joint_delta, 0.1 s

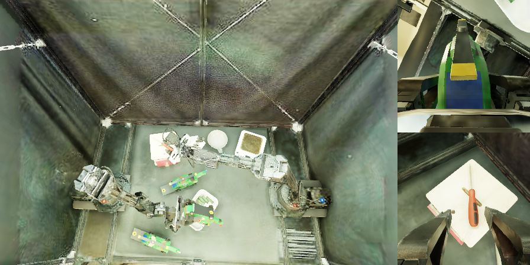R joints -14 29 -18 -28 29 34, 203 155 203, 41 68 -61, 87 -50 2, 44. L joints -22 11 48 -25 -58 163, -105 -4 183, -2 -100 -7, 88 2 -48, 52. Camera -216 -3 1244, 43 1 -90, 3 -100 0

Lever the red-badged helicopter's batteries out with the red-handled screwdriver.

R490526481472479529499 L500509505502500523459
